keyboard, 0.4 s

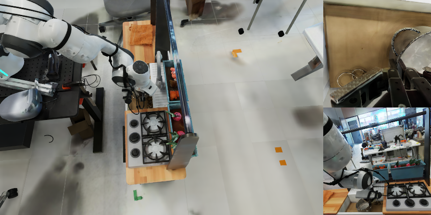R -115 1030 590, -8 99 13, -18 -14 97, 9. Camera 1100, 1 90 45, 100 -1 0

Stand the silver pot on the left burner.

> a1 x9
